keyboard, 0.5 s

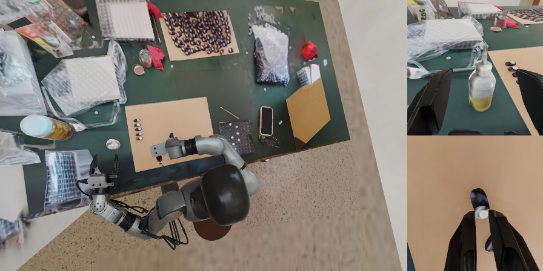R 75 826 31, 1 100 0, -27 0 96, 11. L -173 728 -15, 3 14 99, 100 -2 -3, 61. Camera 847, 28 95 10, 96 -28 0

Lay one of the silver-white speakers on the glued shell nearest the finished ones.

R> z16
